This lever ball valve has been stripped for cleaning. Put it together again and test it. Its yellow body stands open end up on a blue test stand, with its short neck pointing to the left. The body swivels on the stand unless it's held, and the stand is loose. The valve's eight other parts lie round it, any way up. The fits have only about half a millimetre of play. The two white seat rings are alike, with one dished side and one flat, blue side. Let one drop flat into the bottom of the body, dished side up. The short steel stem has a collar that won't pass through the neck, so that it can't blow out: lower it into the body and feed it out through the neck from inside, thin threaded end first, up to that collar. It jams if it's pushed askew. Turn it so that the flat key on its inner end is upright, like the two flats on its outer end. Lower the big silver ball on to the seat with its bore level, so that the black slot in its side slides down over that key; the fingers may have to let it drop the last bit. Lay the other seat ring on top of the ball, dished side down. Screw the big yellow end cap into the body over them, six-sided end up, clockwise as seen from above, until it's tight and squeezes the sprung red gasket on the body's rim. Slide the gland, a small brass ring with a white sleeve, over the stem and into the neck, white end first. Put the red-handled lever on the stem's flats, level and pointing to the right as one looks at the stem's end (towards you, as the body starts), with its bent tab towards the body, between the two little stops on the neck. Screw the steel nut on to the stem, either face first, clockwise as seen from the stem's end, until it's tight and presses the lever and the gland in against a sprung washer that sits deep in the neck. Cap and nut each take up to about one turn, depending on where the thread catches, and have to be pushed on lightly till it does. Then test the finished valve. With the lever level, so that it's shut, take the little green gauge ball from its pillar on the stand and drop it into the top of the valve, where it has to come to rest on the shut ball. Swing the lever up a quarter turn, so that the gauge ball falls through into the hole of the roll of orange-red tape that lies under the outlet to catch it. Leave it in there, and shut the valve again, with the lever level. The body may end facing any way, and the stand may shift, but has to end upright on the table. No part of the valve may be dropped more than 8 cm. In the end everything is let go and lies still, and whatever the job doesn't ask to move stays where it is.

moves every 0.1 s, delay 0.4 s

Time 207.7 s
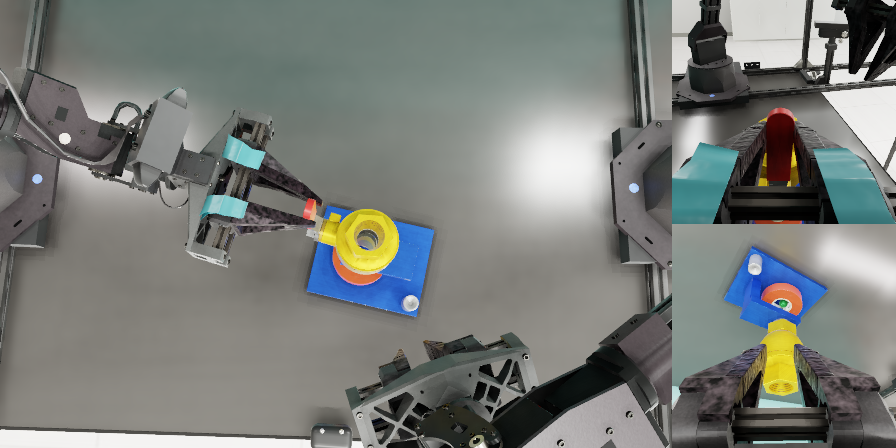C580 R520649244490595531405501468021 L497644278596502471471496404018

L494502479520501495490
L491504471522503495490
L490506468524504494490
L489507466525505494490
L488509466525505494490
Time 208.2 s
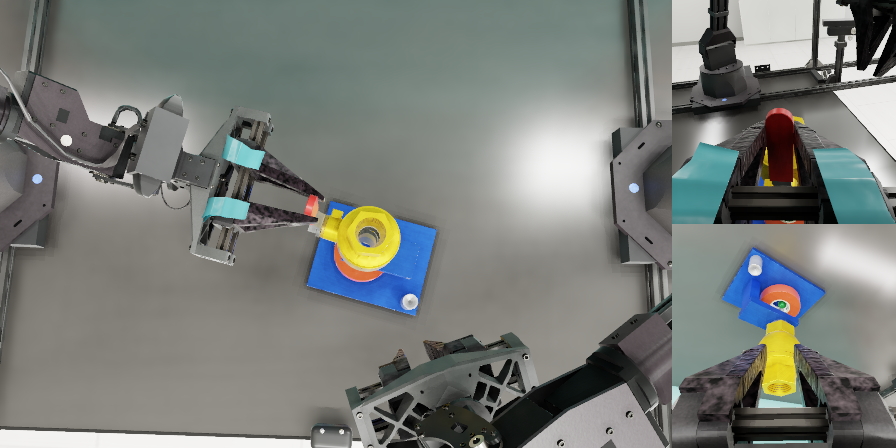C580 R520649244490595531405501468021 L498645278597501475475509404018

L487511466525505495490
L487513466526506495490
L487515466526506495490
L487517467526506495490
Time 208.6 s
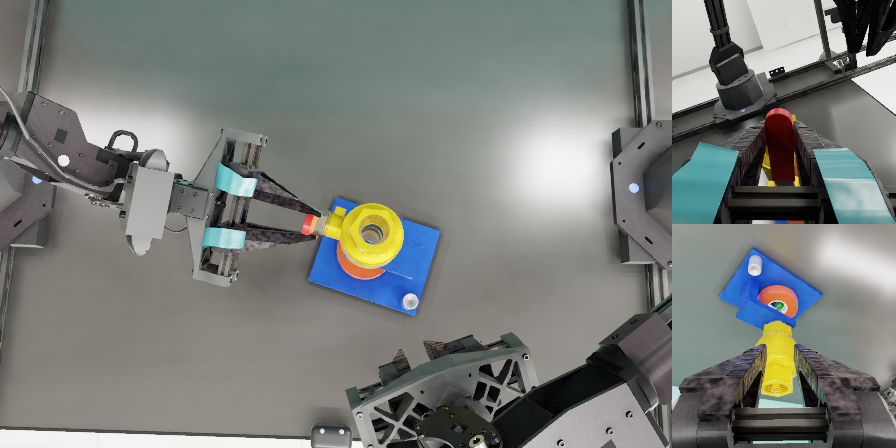C580 R520649244490595531405501468021 L497646273597501477478535409018

L487519467525506495490
L486521468525506496490
L486522469526506496490
L486524471526505496490
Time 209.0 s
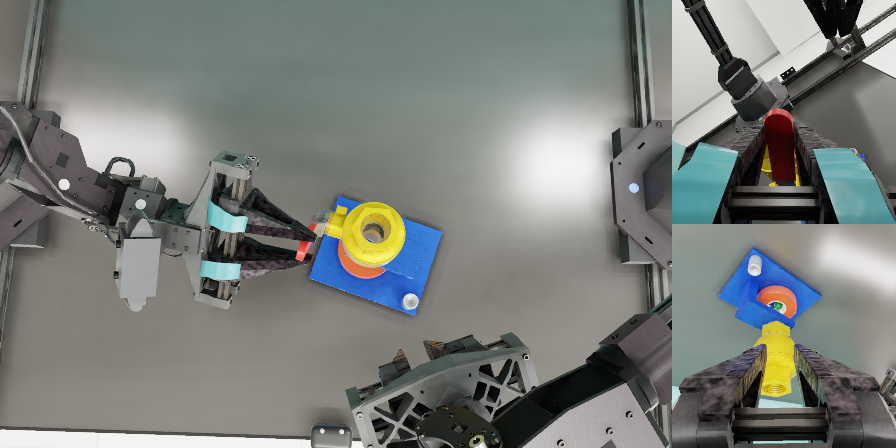C580 R520649244490595531405501468021 L495648268597500477482560422019

L486525473526505496490
L487527475525505497490
L487527476525505497490
L487528478525505498490
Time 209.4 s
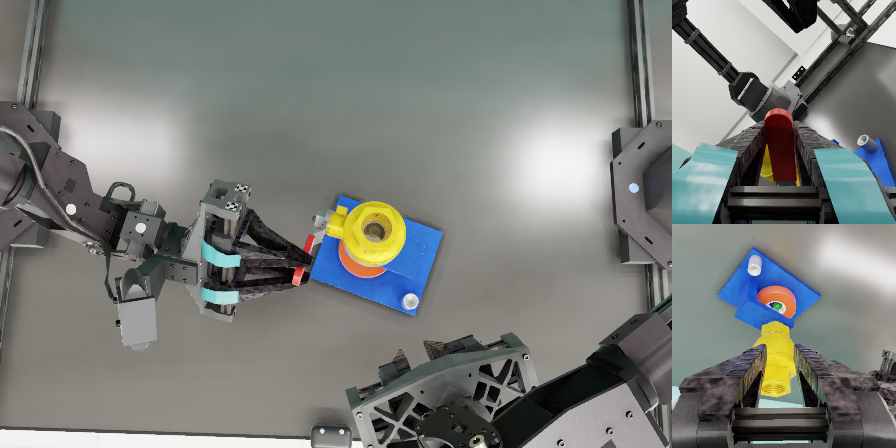C580 R520649244490595531405501468021 L494653263597499477487580441019

L488528479525505498490
L488527481523505498490
L489525484520505498490
L489522485516505499490
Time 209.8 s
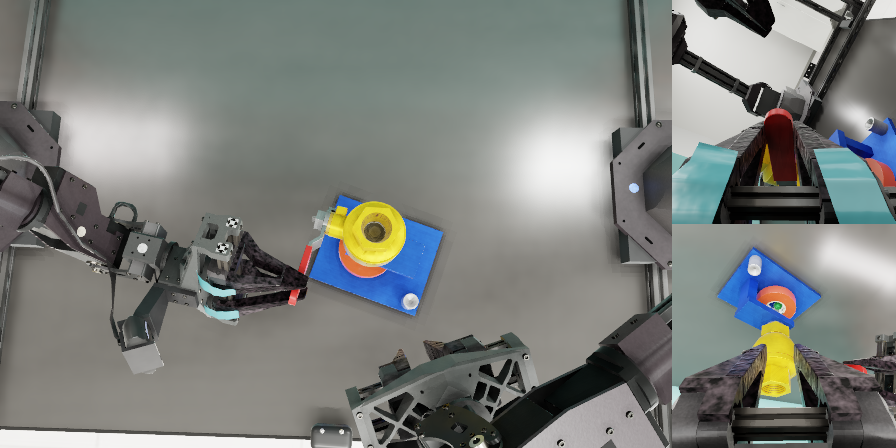C580 R520649244490595531405501468021 L493659259597498477494594466019

L490517486510504501490
L490516487509504501490
L490517488510504501490
L490518488511504501490
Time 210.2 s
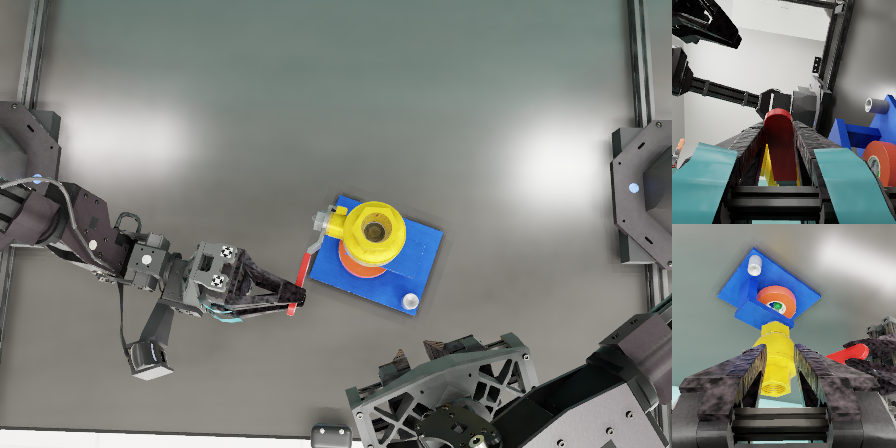C580 R520649244490595531405501468021 L493664257597498476500599488019

L490518489512504501490
L490518488511504502490
L490514489507504502490
L490512489504504503490
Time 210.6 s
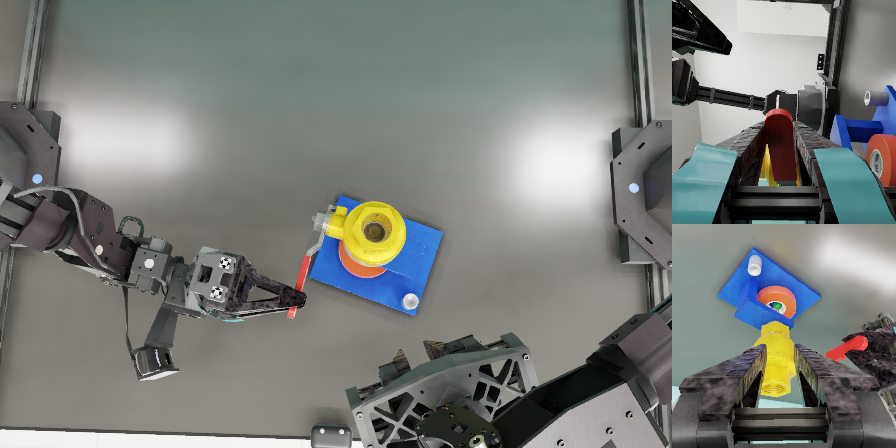C580 R520649244490595531405501468021 L493667256597497476502600497019

L490510489502504503490
L490509490502504503490
L490509490502504503490
L490510489501504504490
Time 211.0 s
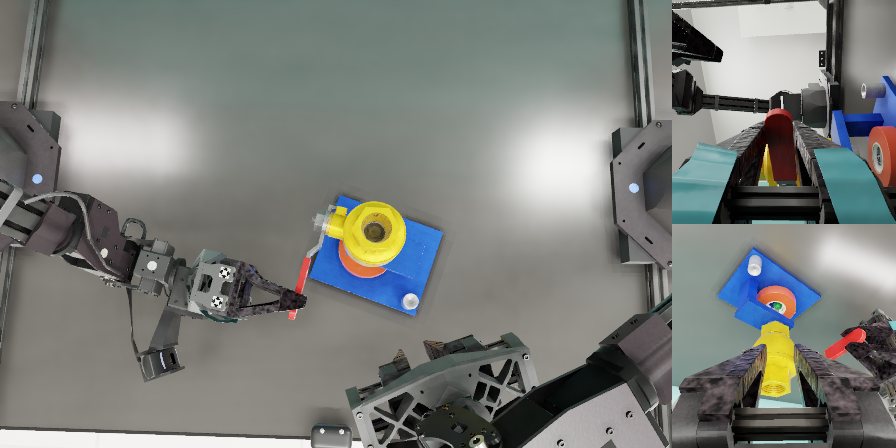C580 R520649244490595531405501468021 L493669256597497476504600505019

L491509490501504503490
L491508491501504503490
L492506491501504502490
L494503492501503501490
L494503491500503501490
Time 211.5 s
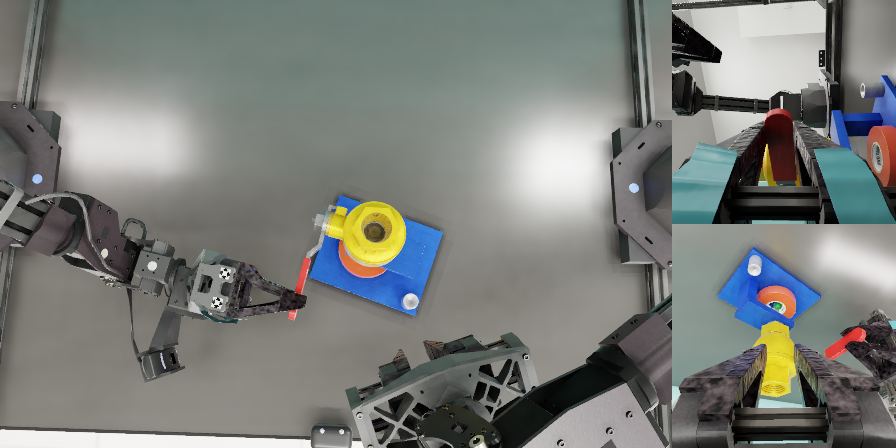C580 R520649244490595531405501468021 L492669256597498476503600506019

L494503491500503501490
L494503491501503501490
L494503491501503501490
L494503491500503501490
